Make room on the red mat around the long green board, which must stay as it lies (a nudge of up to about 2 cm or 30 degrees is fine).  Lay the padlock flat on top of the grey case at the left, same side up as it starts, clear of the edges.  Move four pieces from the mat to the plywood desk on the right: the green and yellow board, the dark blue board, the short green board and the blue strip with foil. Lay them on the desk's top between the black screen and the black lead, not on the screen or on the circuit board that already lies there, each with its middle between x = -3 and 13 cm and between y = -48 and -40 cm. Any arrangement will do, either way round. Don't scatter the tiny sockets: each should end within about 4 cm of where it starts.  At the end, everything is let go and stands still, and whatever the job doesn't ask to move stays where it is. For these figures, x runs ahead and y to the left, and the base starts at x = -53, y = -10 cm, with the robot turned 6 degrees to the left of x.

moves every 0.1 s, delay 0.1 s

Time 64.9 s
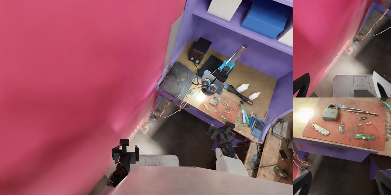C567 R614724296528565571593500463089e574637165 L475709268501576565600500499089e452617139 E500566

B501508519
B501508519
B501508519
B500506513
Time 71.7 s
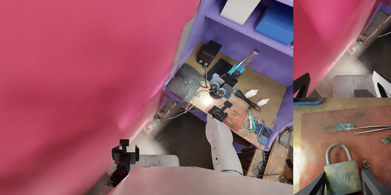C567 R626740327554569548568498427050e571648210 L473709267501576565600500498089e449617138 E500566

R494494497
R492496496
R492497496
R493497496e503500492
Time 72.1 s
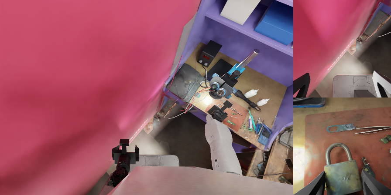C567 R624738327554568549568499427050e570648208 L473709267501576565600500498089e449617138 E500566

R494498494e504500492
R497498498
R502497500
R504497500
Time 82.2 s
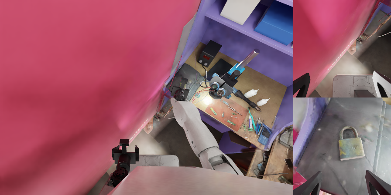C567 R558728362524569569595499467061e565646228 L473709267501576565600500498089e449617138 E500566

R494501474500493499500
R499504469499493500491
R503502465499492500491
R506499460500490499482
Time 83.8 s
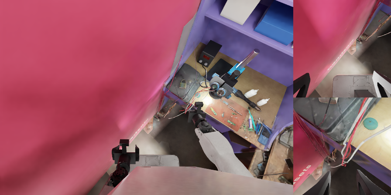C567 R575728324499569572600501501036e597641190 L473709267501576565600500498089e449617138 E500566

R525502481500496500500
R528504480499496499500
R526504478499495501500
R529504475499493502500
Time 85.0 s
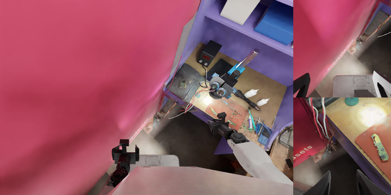C567 R604733308474570566595509529036e623628186 L473709267501576565600500498089e449617138 E500566

R530507523499491501500
R530507526499491501500
R524504526500493500500
R516503524500495500500
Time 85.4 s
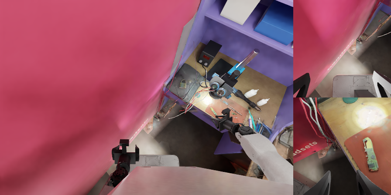C567 R615737316461570560590514542036e627629200 L473709267501576565600500498089e449617138 E500566

R510504518499496501500
R507505515499496501500
R507504511
R505503509500498500500
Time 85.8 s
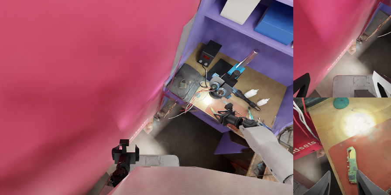C567 R619738322458570558588514546036e627629208 L473709267501576565600500498089e449617138 E500566

R503502508500497500500
R502503507
R501502507500498500500
R500502505
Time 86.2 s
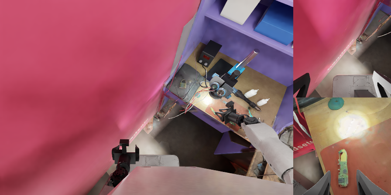C567 R621738325457570556586514548036e626629214 L473709267501576565600500498089e449617138 E500566

R500503505
R500502505499499500500
R498502503
R498501502
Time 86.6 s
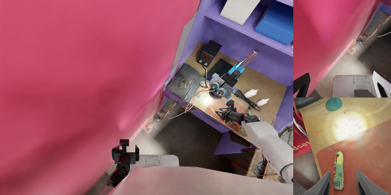C567 R622739327456571556586514549036e626630216 L473709267501576565600500498089e449617138 E500566

R498501499
R498502497
R497503497
R498502498
R497502498
R497503497
R497502497
R498502498
R498502498
R498501499
R498502498
R498501498
R499501498
hold
R497504500
R495507499500499501500
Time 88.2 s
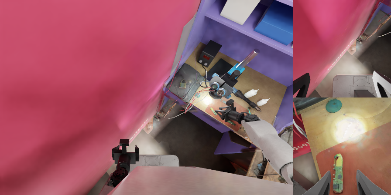C567 R622739327456571555586514550036e625630217 L473709267501576565600500498089e449617138 E500566

R494511498
R494509501500499502500
R495507502
R497506503
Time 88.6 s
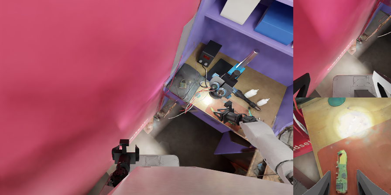C567 R620743326454570554585516550036e623631219 L473709267501576565600500498089e449617138 E500566

R498507502
R499505501
R499502501
R499502501
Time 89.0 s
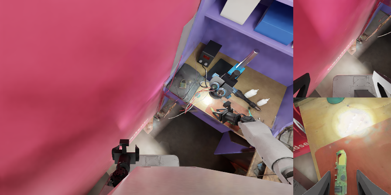C567 R620745326454570554585517550036e621632221 L473709267501576565600500498089e449617138 E500566

R500503500
R499503501
R498503500
R498504500
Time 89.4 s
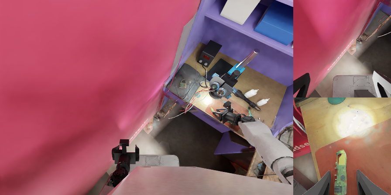C567 R620745326453569554584517551036e621632222 L473709267501576565600500498089e449617138 E500566

R498504500
R498503501
R497503500
R498504500
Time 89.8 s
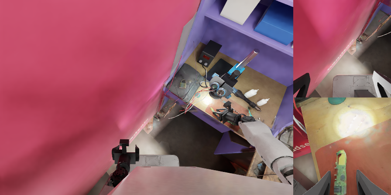C567 R620745327452569554584517552035e621632222 L473709267501576565600500498089e449617138 E500566

R498504500
R498503500
R497503500
R498504500
R498504500
R498503500
R498504500
R498504500
R498503500
R497503500499501499495
R497504500499501499495
R498504499499500499493
R496503499499500500493
R496503499499500500493
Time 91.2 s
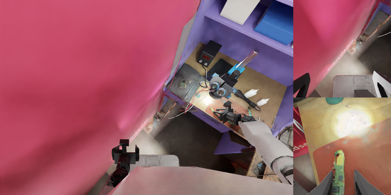C567 R620745327453570554584517551026e621632223 L473709267501576565600500498089e449617138 E500566

R496503498499500500493
R498503498499500500493
R499503498499500499493
R499503498499500499493
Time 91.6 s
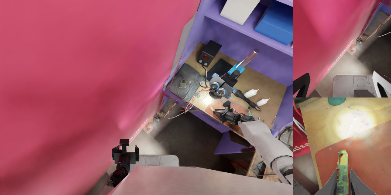C567 R620745327452569554584517552017e621632223 L473709267501576565600500498089e449617138 E500566

R500503498500501499493
R500503498500500499494
R500503498499500499495
R499502499499500500495
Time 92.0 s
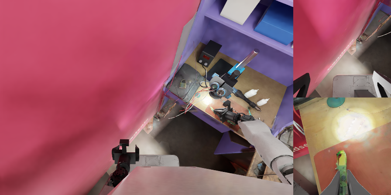C567 R620745328453569555584517551009e621632223 L473709267501576565600500498089e449617138 E500566

R499503497499500500495
R501503498
R501504497
R501503498
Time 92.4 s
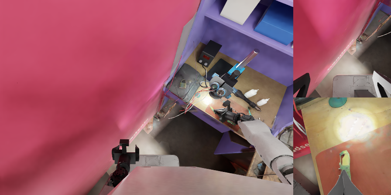C567 R619745328452569554584517552000e620632223 L473709267501576565600500498089e449617138 E500566

R501504498
R501499499
R500496499
R501491499
R498488499500501499500
R502490498
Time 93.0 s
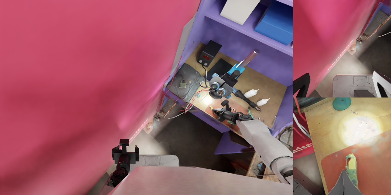C567 R616743328452570554584518552000e621632222 L473709267501576565600500498089e449617138 E500566

R506492498
R505496499
R503498499
hold
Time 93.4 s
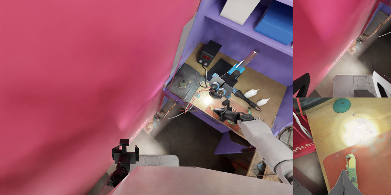C567 R617741328453570554584517551000e623631219 L473709267501576565600500498089e449617138 E500566

hold
R502499500
R502499500
hold
R502500500
R502500500
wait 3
R503498501500499500536
R504497503500499500536
R504498504500499500526
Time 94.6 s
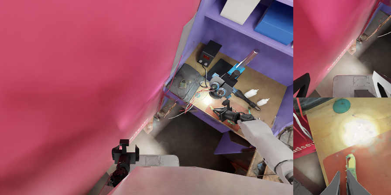C567 R617741328454570554584516551029e623631219 L473709267501576565600500498089e449617138 E500566

R503502503500499500507
R501501503
R499500504
R498500502
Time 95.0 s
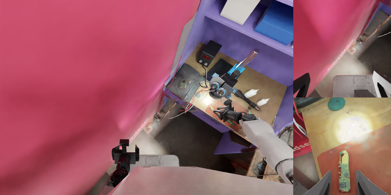C567 R620741328454571554585516551035e624631220 L473709267501576565600500498089e449617138 E500566

R497499502
R497499502
R497500501
R497500501
R497500501
R498500501
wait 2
R498500500
R498500500
R497503503
R495506504500499500500
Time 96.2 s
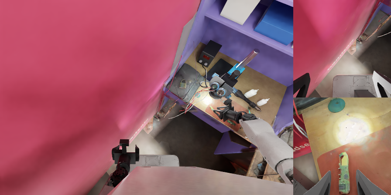C567 R620741329454570554584516551035e623631220 L473709267501576565600500498089e449617138 E500566

R496504505
R494504505
R494506503
R496507502
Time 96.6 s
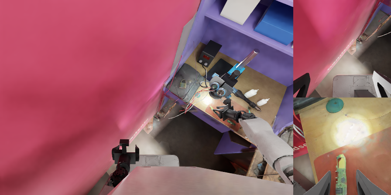C567 R620742330454571554584516551035e622631223 L473709267501576565600500498089e449617138 E500566

R496506502
R497505502
R497504501
R497504501
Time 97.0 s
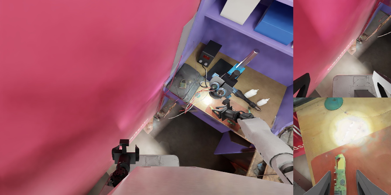C567 R620744331454571554584516551035e620632225 L473709267501576565600500498089e449617138 E500566

R497503500
R497503500
R497502500
R497502500
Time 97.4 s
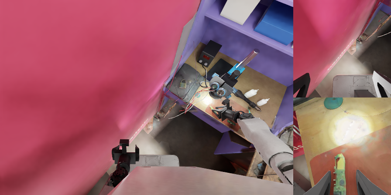C567 R620745331454570554584516552035e620632226 L473709267501576565600500498089e449617138 E500566

R497502500
R497502500
R497501500
R496501500
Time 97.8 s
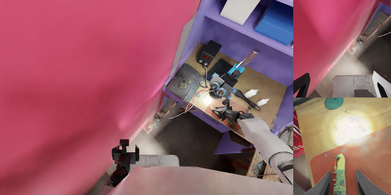C567 R620745331453570554584516552035e620632226 L473709267501576565600500498089e449617138 E500566

R496501500
R496502500
R496502500
R496501500
R497501500
R497501500
R497501500
R495501499
R494502498
R495503497
R495502499
R500500500 B500500500
R500500500
hold
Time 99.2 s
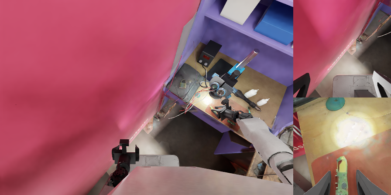C567 R618745331453570554584516552035e619633226 L473709267501576565600500498089e449617138 E500566

hold
R501500499500500500495
R501500499500500500495
R501500500500500500493
R501501500500500500493
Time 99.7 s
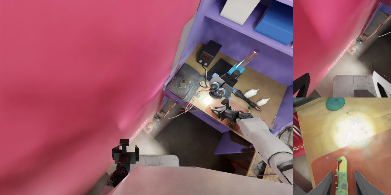C567 R618745331453570554584516552030e619633226 L473709267501576565600500498089e449617138 E500566

R501500500500500500493
R501500499500500500493
R501500499500500500493
R501500499500500500493
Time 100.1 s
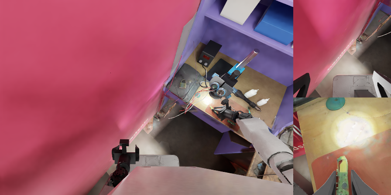C567 R618745331453570554584516552019e619633226 L473709267501576565600500498089e449617138 E500566

R501500500500500500493
R501500500500500500493
R501499500500500500495
R501500499500500500495
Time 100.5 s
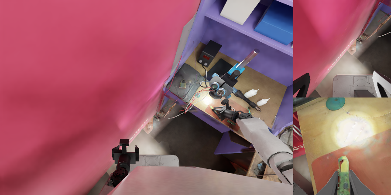C567 R618745331453570554584516552016e619633226 L473709267501576565600500498089e449617138 E500566

R501500500500500500507
R501496500
R501493499
R503490496
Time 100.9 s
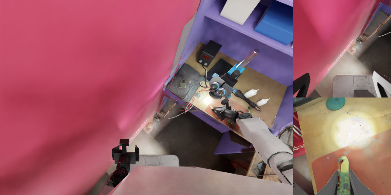C567 R616744331452570553583516553016e620632225 L473709267501576565600500498089e449617138 E500566

R505490492499500501500
R509492491
R510494495
R506496497
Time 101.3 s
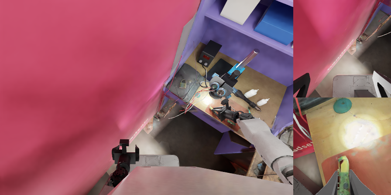C567 R616742329452570553583518553016e622632222 L473709267501576565600500498089e449617138 E500566

R503497500
R502498500
R502499500
R502499500
